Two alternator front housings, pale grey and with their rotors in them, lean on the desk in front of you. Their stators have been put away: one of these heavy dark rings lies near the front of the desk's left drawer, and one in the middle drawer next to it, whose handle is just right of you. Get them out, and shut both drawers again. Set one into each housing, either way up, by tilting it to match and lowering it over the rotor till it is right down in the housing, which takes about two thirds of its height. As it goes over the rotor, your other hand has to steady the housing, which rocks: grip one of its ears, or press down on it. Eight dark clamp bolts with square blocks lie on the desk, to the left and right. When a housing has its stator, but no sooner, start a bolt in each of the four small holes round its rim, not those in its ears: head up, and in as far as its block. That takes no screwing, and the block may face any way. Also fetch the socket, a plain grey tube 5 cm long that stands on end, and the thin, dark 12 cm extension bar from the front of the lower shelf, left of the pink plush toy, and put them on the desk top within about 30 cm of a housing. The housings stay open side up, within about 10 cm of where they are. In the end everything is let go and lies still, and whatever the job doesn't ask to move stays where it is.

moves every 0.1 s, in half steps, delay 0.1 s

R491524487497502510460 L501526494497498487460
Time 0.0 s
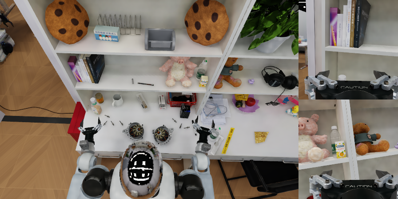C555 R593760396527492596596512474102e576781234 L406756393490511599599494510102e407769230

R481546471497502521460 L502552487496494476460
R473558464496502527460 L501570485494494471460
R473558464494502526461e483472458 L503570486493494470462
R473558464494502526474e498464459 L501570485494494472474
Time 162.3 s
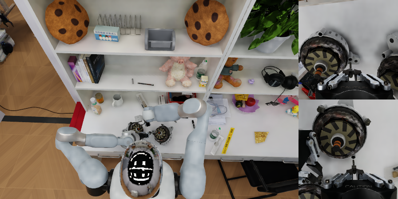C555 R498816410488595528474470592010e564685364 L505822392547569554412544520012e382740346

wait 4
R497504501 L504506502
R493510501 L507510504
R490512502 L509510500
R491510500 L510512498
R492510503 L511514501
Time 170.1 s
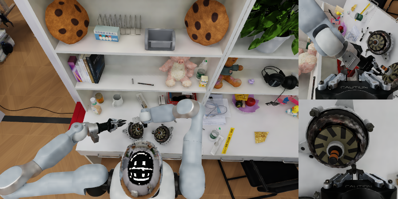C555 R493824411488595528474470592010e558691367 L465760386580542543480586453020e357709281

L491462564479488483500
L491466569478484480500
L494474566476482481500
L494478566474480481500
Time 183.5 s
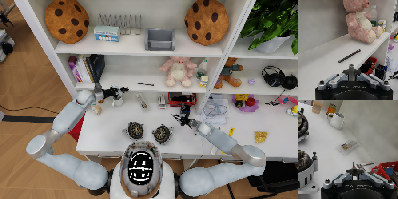C555 R550808421437545564544453577010e631721310 L466744442581535546550498413012e364725324

R454466466519478474490 L498570490499504502490
R449470464519478476490 L495568496
R445482457519476476490 L497566496
R443486457519476476490e502504492 L499570493
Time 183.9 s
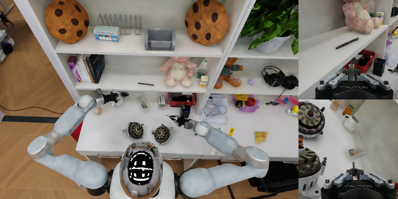C555 R542802416437549560520435574010e632718308 L465757441582536544548498412012e364727323

R439494452517478475490e500508496 L498570495498502499490e506530501
R435492455519478476490 L500568496e507532504
R431494450519476476490 L499564497
R433494451519474476490 L499562497
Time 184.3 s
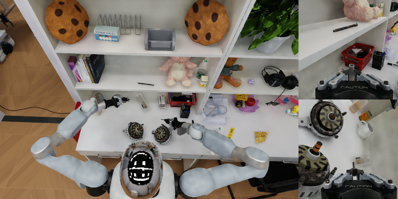C555 R532801408438554557494424565010e632719308 L465770440583535543547498412012e365732323

R433496450516474477490 L497568496499502502490
R435498450517476475490 L498570495
R435500450519476476490 L497568496
R435500450519476476490 L498570495498502499490
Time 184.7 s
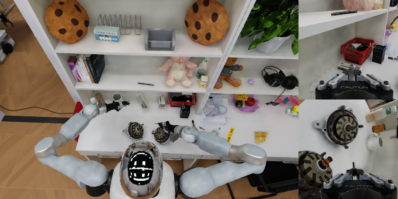C555 R521801400440558555469420551010e630719313 L465783439583536543546498411012e367736325

R445508457517476475490 L497568496e514536507
R449512459517474475490e483512539 L497570496e515538505
R460522467518476473490e481514538 L499564497498502499490
R461524470517478475490 L499564497
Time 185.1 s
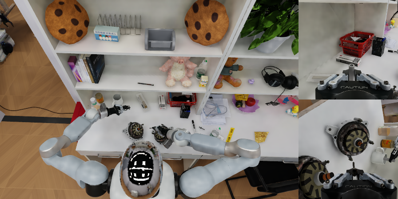C555 R511802394443563553446423533010e626719321 L465796438584535541545498411012e370742326

R467530473517476475490 L495568497
R471534472517476475490 L496570494499502502490
R477538478518478473490 L498568495
R477538478517476475490 L498568495
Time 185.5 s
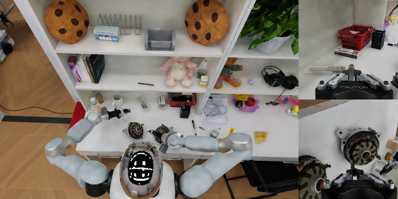C555 R505807391447566553428432512010e621721331 L464809438584535541544498410012e373747328

R486524484509486487490 L498544495
R492524489507488486490 L497538496e513526500
R491526491511486481490 L498536499e517528502
R487526489511486483490e480520523 L501540498
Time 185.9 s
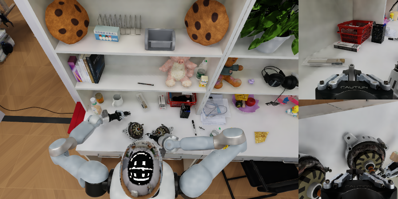C555 R502812388449568553419442497010e616721338 L464818437584536540544498410012e376752329

R493516492506492492490e493520505 L498522499
R492514498502498496490 L498516499
R490516502 L501518498
R489518499501498498490 L502520496
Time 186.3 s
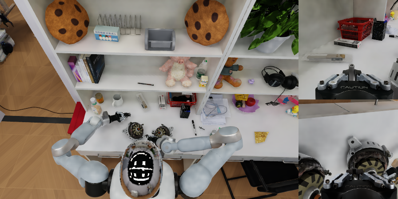C555 R500816388451569553416447491010e613724341 L464823438584536541544498410012e378755330

R494516499502498496490 L502518496
R496516500e496522498 L499516497
R494514499501498498490e500524496 L502514496
R495512502 L502516496
